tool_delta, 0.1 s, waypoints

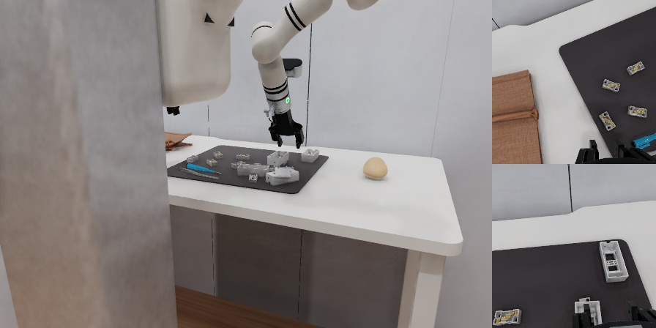R 119 221 977, 26 82 52, 90 0 -44, 49. L -213 138 1044, 20 97 17, 65 0 -76, 27. Camera 295, 0 28 96, 100 0 0

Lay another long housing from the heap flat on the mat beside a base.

R478486487500503500501 L500500500500500500501
